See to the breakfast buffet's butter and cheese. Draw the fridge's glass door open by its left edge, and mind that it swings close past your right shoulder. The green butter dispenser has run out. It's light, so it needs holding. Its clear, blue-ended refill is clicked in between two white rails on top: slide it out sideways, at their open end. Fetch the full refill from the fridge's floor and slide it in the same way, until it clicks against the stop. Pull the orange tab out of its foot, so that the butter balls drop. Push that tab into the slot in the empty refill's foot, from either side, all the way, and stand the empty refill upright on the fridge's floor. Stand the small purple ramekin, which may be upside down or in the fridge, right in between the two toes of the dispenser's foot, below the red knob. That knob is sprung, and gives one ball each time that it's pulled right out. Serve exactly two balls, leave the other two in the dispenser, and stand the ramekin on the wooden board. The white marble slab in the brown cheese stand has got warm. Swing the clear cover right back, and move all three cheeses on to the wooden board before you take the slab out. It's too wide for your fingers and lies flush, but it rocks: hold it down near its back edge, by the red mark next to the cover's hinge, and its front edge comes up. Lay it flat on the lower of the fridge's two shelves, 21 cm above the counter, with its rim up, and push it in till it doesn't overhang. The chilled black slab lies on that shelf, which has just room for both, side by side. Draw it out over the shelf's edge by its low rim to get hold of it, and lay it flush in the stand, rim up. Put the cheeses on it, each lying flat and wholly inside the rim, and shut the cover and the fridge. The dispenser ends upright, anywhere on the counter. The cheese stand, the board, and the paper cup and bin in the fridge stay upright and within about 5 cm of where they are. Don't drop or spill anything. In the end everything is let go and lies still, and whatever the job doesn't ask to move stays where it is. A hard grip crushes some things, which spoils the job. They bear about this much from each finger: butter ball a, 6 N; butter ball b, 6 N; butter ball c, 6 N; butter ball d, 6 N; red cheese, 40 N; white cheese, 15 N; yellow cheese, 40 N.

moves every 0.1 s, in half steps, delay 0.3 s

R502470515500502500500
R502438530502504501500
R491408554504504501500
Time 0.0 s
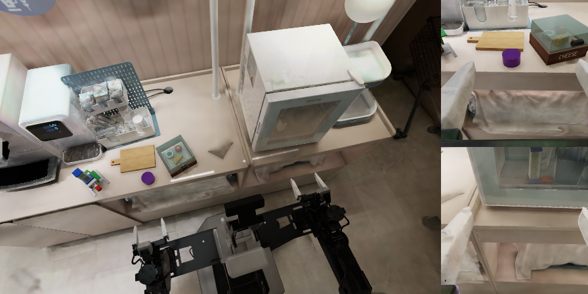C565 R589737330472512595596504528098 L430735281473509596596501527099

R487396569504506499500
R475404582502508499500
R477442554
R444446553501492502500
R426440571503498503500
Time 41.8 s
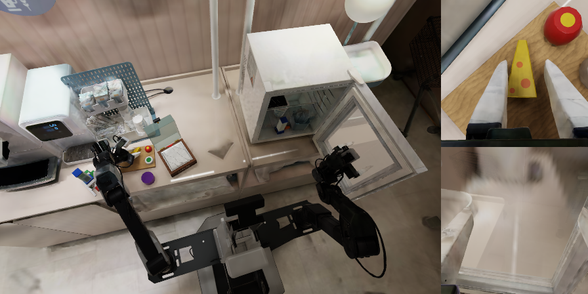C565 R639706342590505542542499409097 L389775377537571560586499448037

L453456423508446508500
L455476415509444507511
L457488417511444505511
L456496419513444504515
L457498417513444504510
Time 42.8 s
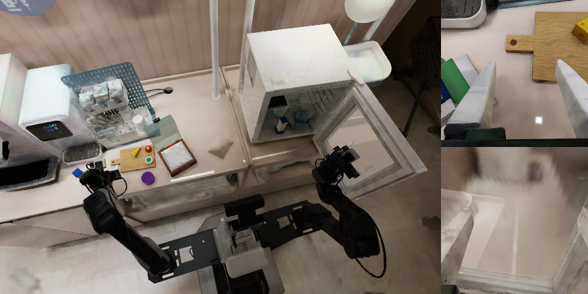C565 R639706342590505542542499409097 L366759345469560574594508533061

L464534430520452503500
L475540447513464499500
L485534463507478498500
L492516483502490499500
L496508491
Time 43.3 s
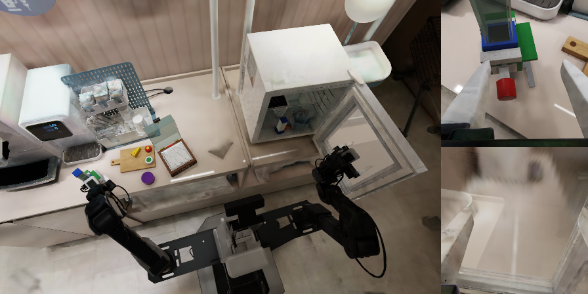C565 R639706342590505542542499409097 L356760329435545562570502572069

L499506498
L499506498
L499504498
L499504498
L499504498
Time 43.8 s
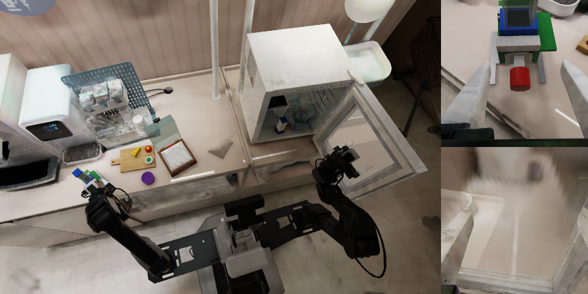C565 R639706342590505542542499409097 L355763326431544558565500576069

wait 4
L495506505
L490510507
L477518516499498502500
L467524522
L461530527500496500500
L461530529
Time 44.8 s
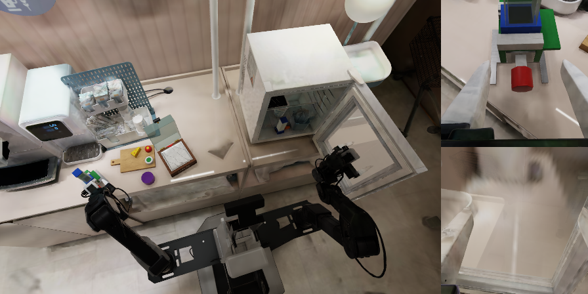C565 R639706342590505542542499409097 L353765326431544557564500577069

L473520522
L484510512
L493502504502500501461
L497498503502500501461
L499498502500500500474
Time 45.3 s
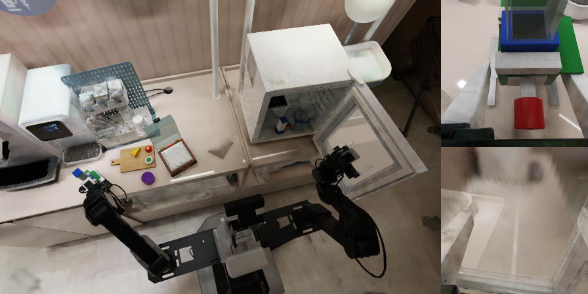C565 R639706342590505542542499409097 L345771331430544556563501578069

L498498499500498500483
L498498499499498502483
L500498500499498502483
hold
hold
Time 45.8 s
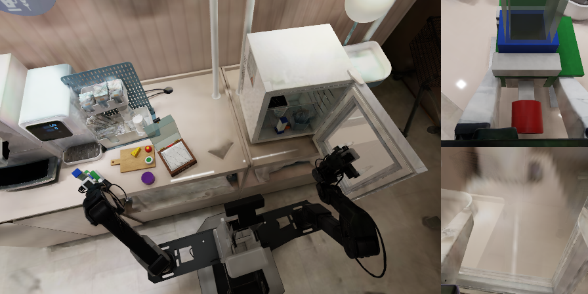C565 R639706342590505542542499409097 L345771332430544556563500578048

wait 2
R484502519500490500500 L500486500
R469502537500478500500 L500472500
R438502566499458502500 L511450499502504501490
R419502583499444502500 L520428502504510501490
R400502584499438502500 L562416501505524504490
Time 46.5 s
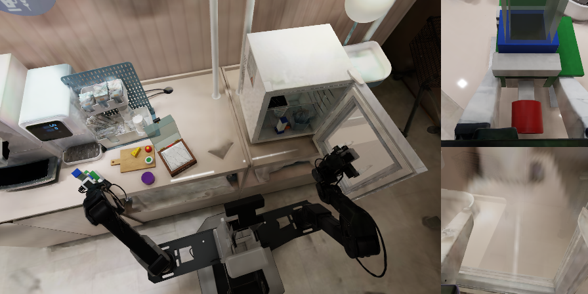C565 R638706344589505545546500411097 L345771331430545555562501579048

R394504576499440502500 L595408495508534508490
R382506565499442502500 L618420495507540506490
R379510554499444502500 L625430499507542504490
R373528539494450500494 L625438512507542504490
R374542527488458499494 L627446523507542504490
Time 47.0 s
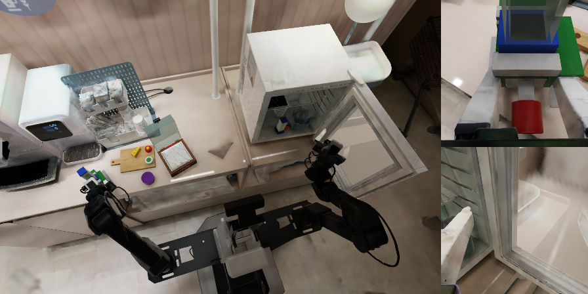C565 R616707363558506581581500441097 L360761328441549564574501568048

R369554524485458496491 L628458540507546504490
R369556522485460496494 L629468550507548504490
R368556519486460498492 L630476557508546502490
R369556517486460498495 L631478559508546502490
R369554517486460498492 L632478562508548502490
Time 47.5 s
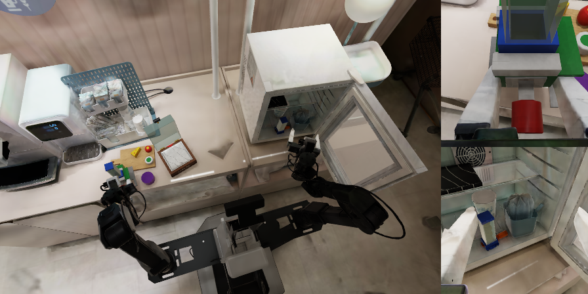C565 R589713371526511596596498474090 L387754331464550579591501541048

R370554520487462496494 L634476564508550500490
R370554520487462496491 L633476566510548501490
R370552518486462498494 L632480564508548500490
R372552518486462498492 L634482562509548498490
R372552518486462498494 L634480562509548498490
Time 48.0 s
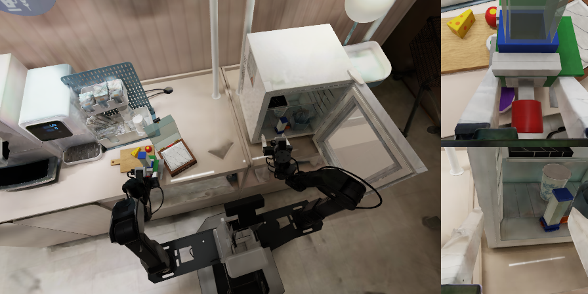C565 R555729376491525596599495511076 L421754344499550587600500501048

R372554518487464496491 L631480566509548498490
R373554517487464496494 L631482566507546498490
R384550515488466497492 L625488574509544496490
R399544513488470497494 L622492577509544496490
R429530509492480498500 L611504585509540496490
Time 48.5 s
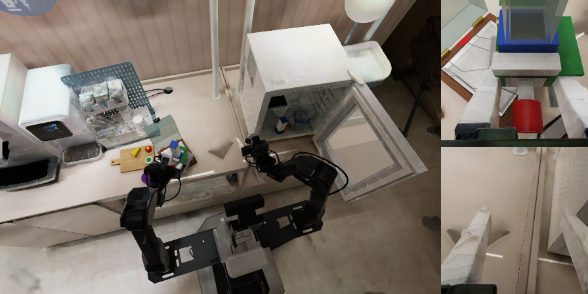C565 R524741381461535585590497543063 L451754357532550580593499464048

R453518506496488499500 L606508590509538496490
R477508500498494499500 L599514598509536496490
R488504497 L596516602510536494490
R495502496 L589516597510534494490
R497502497 L583518590510530494490
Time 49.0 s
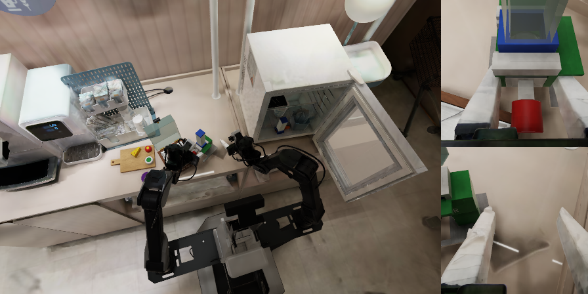C565 R506748384447541574581500558056 L475759373555549568578499437048

R497502495 L551520554509518496490
R497504495 L525522523509508496490
R497502497 L510508507507504496490
L505506504
L504504499
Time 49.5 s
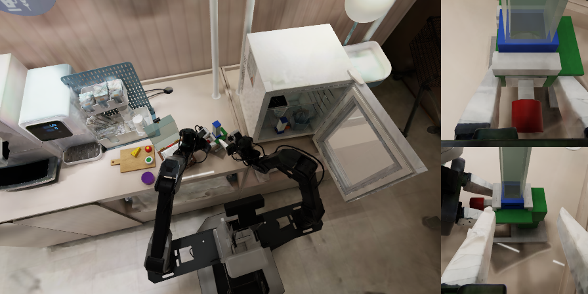C565 R505748384447541574581500559056 L493770393570547554561499421048

L504500499
hold
L504500499
hold
hold
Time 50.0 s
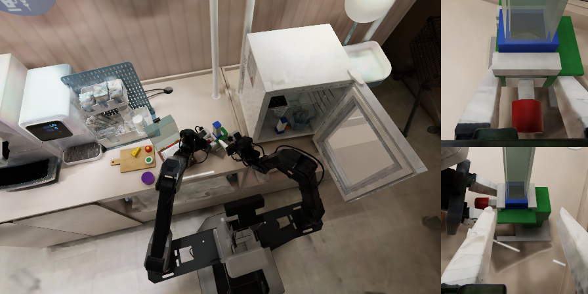C565 R505749384446542573581500559056 L493771394571544554560500420048

hold
R496504505
R491508510
R479516523
R471522536
R467526543
R468528547
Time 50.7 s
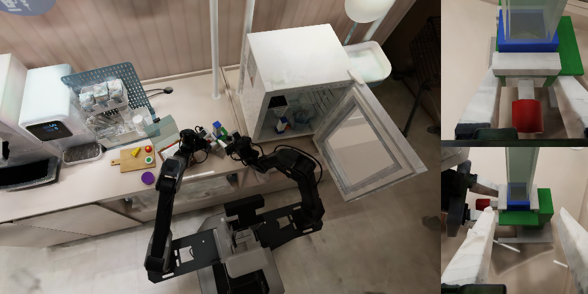C565 R503750385446542573580500560056 L493771394572544554560501420048

R472524548
R473522546
R487512532500502500495
R498504516500502500495
R504498507500502500460
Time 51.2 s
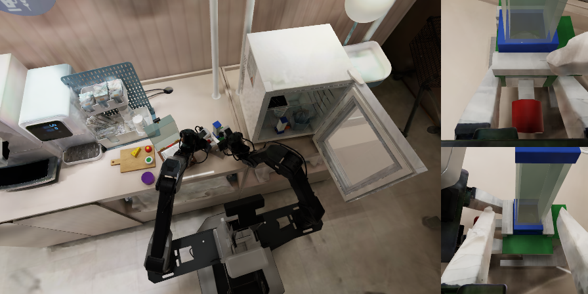C565 R495756394446542573580500560056 L493771394572544554560500420048

R505496505501502502460
R505496505499502502474
R501496502500500500483
R501496502502500501483
R502498501500500500483
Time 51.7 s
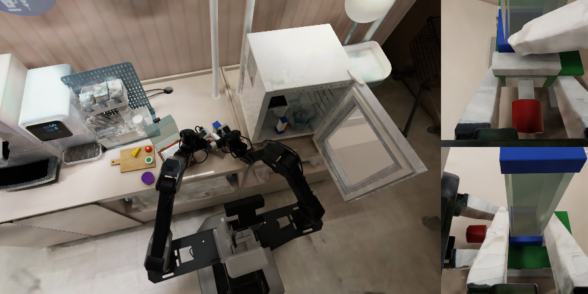C565 R494757397446543573580499559030 L493771394572544554560500420048

R502500501
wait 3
L500504500
R498498499 L502508501
R501498496 L502512501
R504500495 L501516498
R510498486 L501514498
R517498476 L498512499
R521500469 L494512500
R518498464 L486512504
R515498461 L479512507496494501490
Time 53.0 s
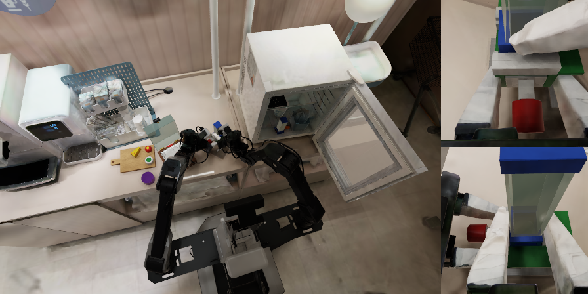C565 R496757396447543573581499559030 L495771393573542554559501419048

R515498461 L479512507496494501490
R515492461 L479512507498494501490
R516484459 L482510505498496501490
R511482468 L484510506
R506480477 L486510504
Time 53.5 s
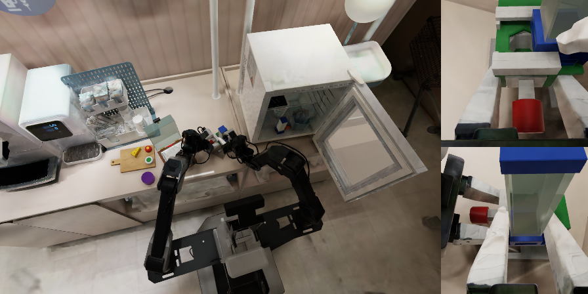C565 R501758389448543573581499558030 L497771393574542552558501418048

R504486493 L489510501
R501488498 L494510498
R498490501 L494508498
R498490501 L494510498
R498490501 L496508499
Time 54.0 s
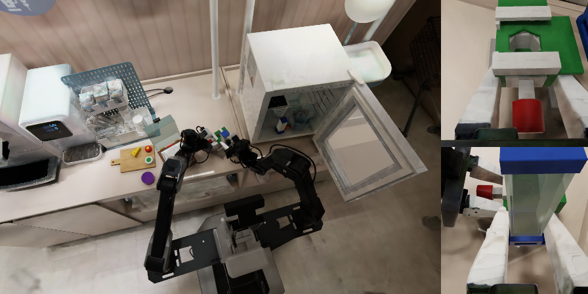C565 R504757383447545572580499560030 L495771394573542553559501419048

R498492501 L496508499
R498494499 L497508497
R500498500 L497508497
L497508497
L497508497
L497508497
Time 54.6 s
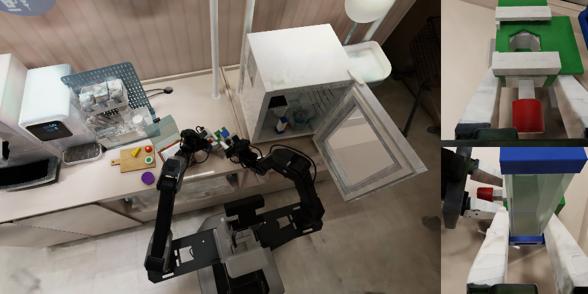C565 R504756383447544573580499560030 L495771394573542553559501419048

L497508497
R493506490 L497508497
R483512479500502500490 L497508497
R458530449500502500490 L497508497
R444546426500504500490 L496508499
R430560408499502498490 L496508499
R427562405497502497490 L497510497
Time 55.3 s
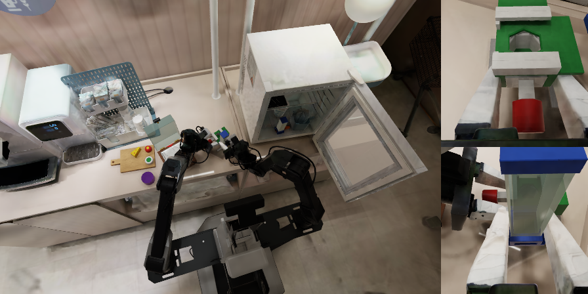C565 R502755381448542574582500558030 L495771394573542553559501419048

R435560420 L497508497
R446562433499500498490 L497508497
R473566463 L497508497
R487564486 L497510497
R501552498 L497508497
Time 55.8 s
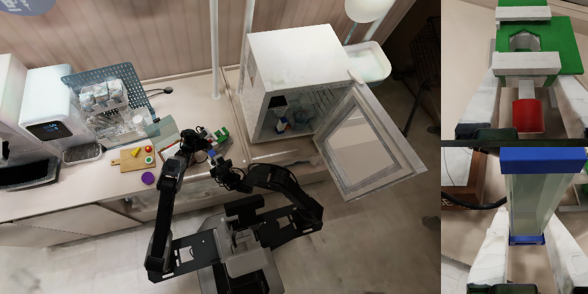C565 R487767362451542576584500554030 L495771394573542553559501419048

R504538501 L496508499
R503518503 L497508497
R501508502 L497508497
R501506502 L497508497
R501506502 L496508499
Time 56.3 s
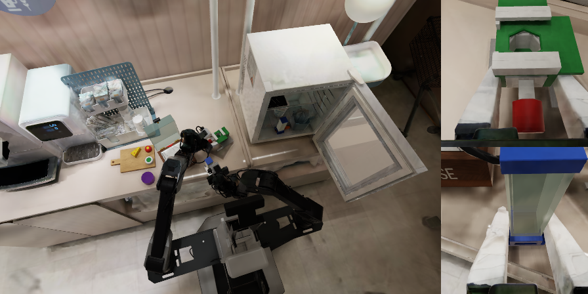C565 R484778358451543576584500555030 L495771394573542553559501419048

R503506503 L497508497
R503506503501500498521 L497508497
R501504502501500498521 L497508497
R501504502501502498516 L497508497
R504506501 L497508497
R502506501 L497508497
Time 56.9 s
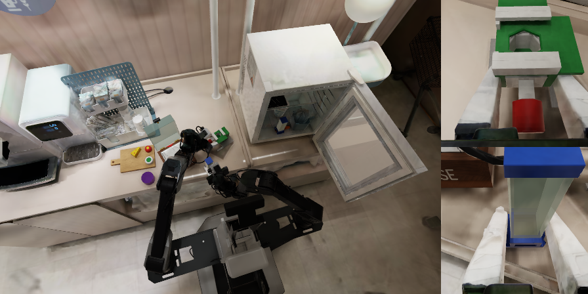C565 R484778358450542576584500555041 L495771394573542553559501419048

R502506499 L496508499
L497508497
L497508497
L497508497
L497510497
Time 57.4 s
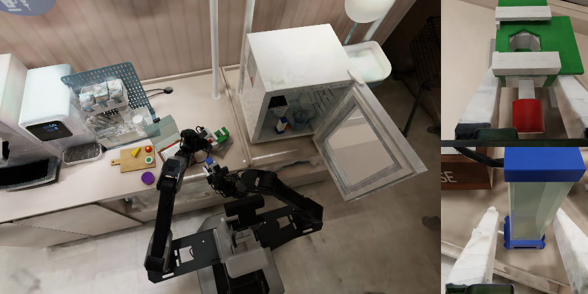C565 R484778359451542577584500554050 L495771394573542553559501419048

L497508497
L497508497
L497508497
L497508497
L497508497
R505494491 L497510497
R512488480 L497510497
R525472461 L497508497
R532452445 L497508497
R561452473499500504500 L496508499
R589460510499502502500 L497508497
R616470547500508500500 L497508497
R622470561501510502500 L497510497
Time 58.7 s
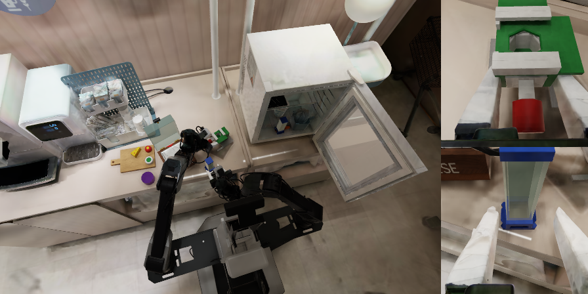C565 R490773352452542577584499554050 L495771394573542554559501419048

R627470566501512502500 L497510497
R627472564502512501500 L497508497
R627470564501512502500 L497508497
R625470564501512502500 L497508497
R627470566501514502500 L497508497
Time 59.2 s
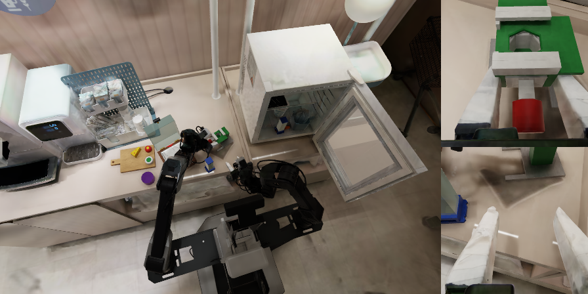C565 R517767363456542579587499549050 L495771394573542554559501419048

R627470566501514502500 L497508497
R629470567501514502500 L497508497
R629468565504514501500 L497510497
R629466565504514501500 L497508497
R629470565502514501500 L497508497
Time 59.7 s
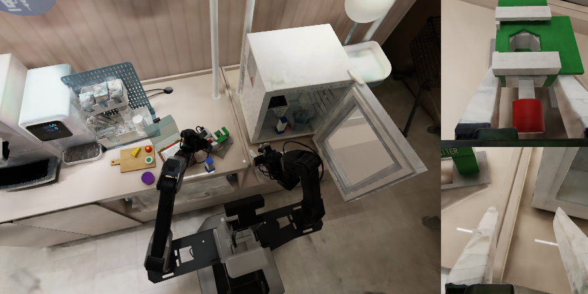C565 R546762378462542582591500542050 L495771394573542554559501419048

R618468562503512503500 L496508499
R605470556504512501500 L497508497
R574478539504508501500 L497510497
R546482527504506501500 L497508497
R522488512 L497508497
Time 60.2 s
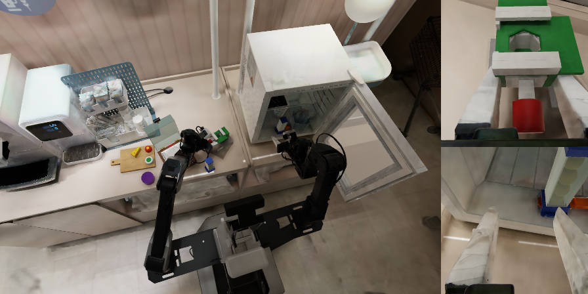C565 R572757391468542585593500536050 L495771394573542554559501419048

R507490506 L497508497
R499492502 L497510497
R499492502 L497508497
R500494500 L497508497
R500494500 L497508497
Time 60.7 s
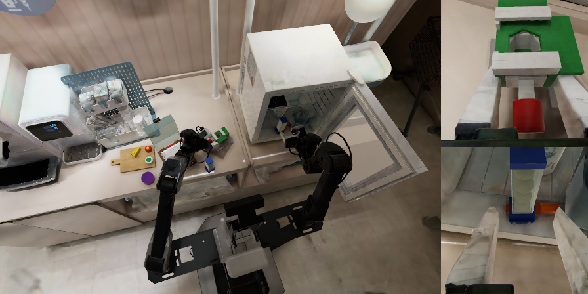C565 R582755397471542586595500531050 L495771394573542554559501419048

R500494500 L497508497
R500496500 L497510497
L497508497
L497508497
L497508497
R499504512 L497508497
R496508522 L497508497
R491516541 L497508497
R485526554499500502500 L497508497
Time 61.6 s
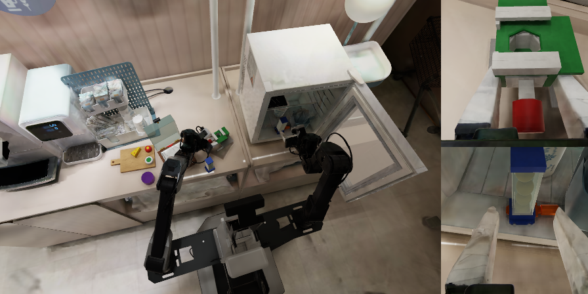C565 R582754397471541587595500532050 L495771394573542554559501419048

R481528555 L497510497
R480528548 L497508497
R486516527 L497508497
R493510510 L497508497
R496506501 L497508497
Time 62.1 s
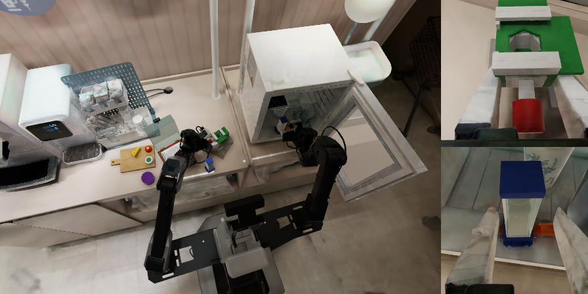C565 R581757407471539587595500531050 L495771394573542554559501419048

R496506499 L497508497
R496504499 L497508497
R496504499499500502460 L497508497
R496504499499500502460 L497508497
R498504499498500499474 L497510497
R500506500498500499480 L497508497
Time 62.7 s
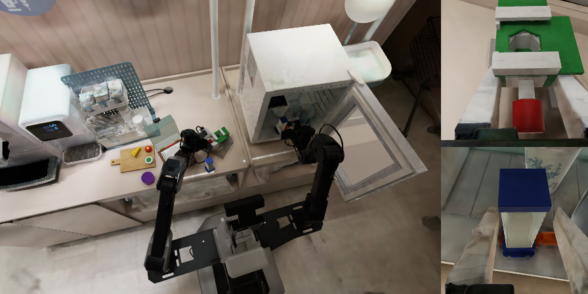C565 R580758410471539587595500531043 L495771394573542554559501419048

R500504500498500499480 L497508497
R501504498498500499480 L497508497
R500504500 L497508497
R500504500 L497508497
R501504498 L497508497
R501504498 L497508497
R501504498 L497508497
L497508497
L497508497
L497508497
R504492495 L497510497
R505480491 L497508497
R505464483498508501490 L497508497
R505454474497516503490 L497508497
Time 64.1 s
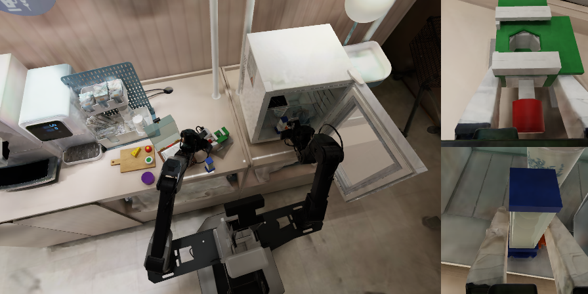C565 R579758410471539587595501532030 L495771394573542554559501419048

R501464467493530504490 L497508497
R496478463488540505490 L497508497
R488492459486542506490 L497508497
R488494459486544506490 L497508497
R490502456491544502490 L497508497
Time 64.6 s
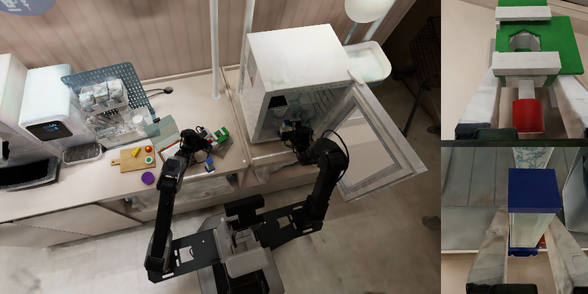C565 R582757403487550586599504512030 L495771394573542554559501419048

R491508452495542496490 L497508497
R489514449504542493490 L497508497
R491516450512542487490 L497508497
R486516453521538483490 L497510497
R487518451524538482490 L497510497
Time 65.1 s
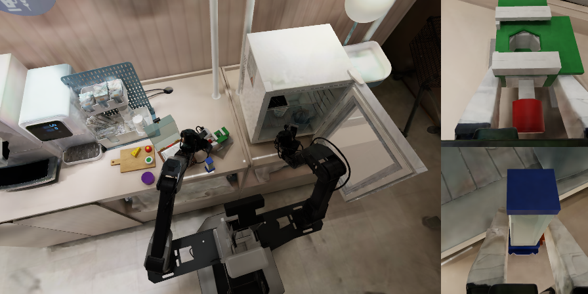C565 R583760392524558578595504468030 L495771394573542554559501419048

R486536467516524488490 L497508497
R487548486508510492490 L497508497
R492536500506504500490 L497508497
R495524503 L497510497
R492506506505500505490 L497508497
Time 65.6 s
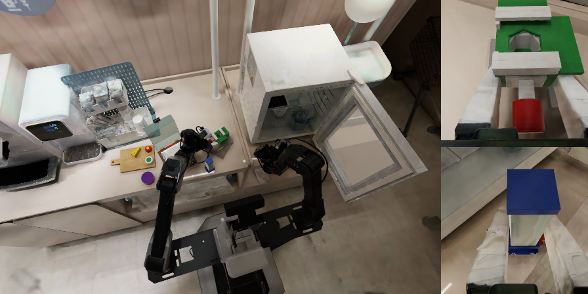C565 R583767380555542572580497441030 L495771394573542554559501419048

R495504505503500505490 L497508497
R495504503503498505527 L497508497
R495504503501498504527 L497510497
R495502503501498504520 L497508497
R495496505 L497508497
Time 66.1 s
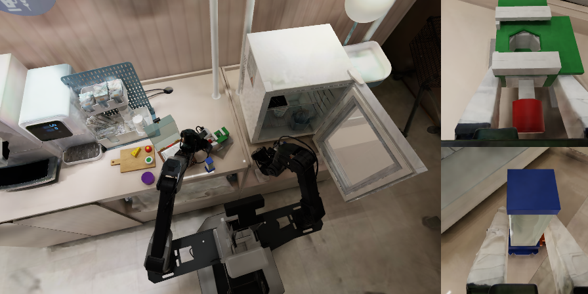C565 R583771380557540572579498439033 L495771394573542554559501419048

R497496503 L497508497
L497510497
L497508497
L497508497
L497508497
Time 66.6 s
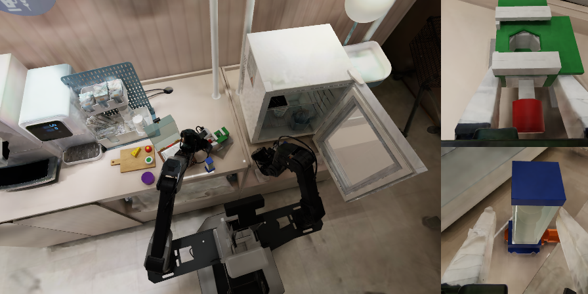C565 R582772380556540573580499439055 L495771394573542554559501419048

L497508497
L497508497
L497508497
L497508497
L497508497
L497510497
R494494492 L497508497
R488488484 L497508497
R474476466 L497508497
R462464456 L497508497
R468470464499480498500 L497508497
